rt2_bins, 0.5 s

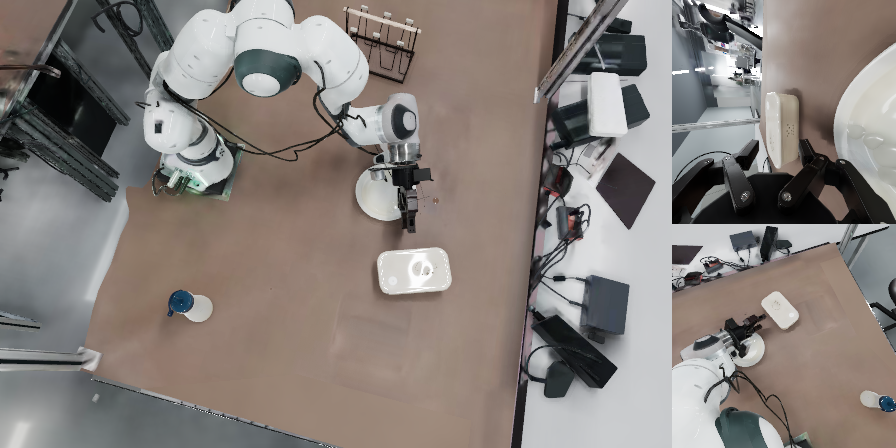R 631 -85 84, 28 -86 -43, -13 41 -90, 63. Camera 521 -478 1229, -7 30 -95, 97 24 0

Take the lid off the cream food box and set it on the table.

0 138 113 122 128 129 125 134
